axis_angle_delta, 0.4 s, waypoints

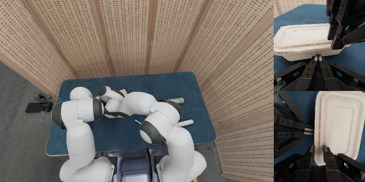R 476 149 70, 10 -18 -98, 44 -87 21, 18. L 504 182 25, 19 -88 -44, -98 -22 0, 1. Camera 61 -6 1108, 47 -1 -88, -2 -100 0

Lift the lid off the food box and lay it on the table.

right position: -0.3 0.4 2.2; rotation: 0.86 0.50 0.08 11.0; gripper: 0.0
left position: 0.4 -0.9 -0.3; rotation: 0.84 -0.33 -0.43 0.7; gripper: 0.0
